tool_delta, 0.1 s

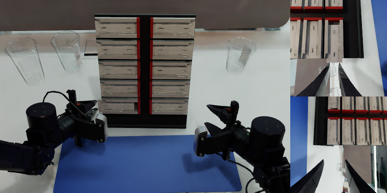R 166 604 439, -48 29 83, 0 -94 33, 51. L -148 632 495, 51 30 80, -2 94 -34, 24. Camera 708, 0 77 64, 100 1 0

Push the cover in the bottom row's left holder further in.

R500500500500500500501 L503500502500500500499
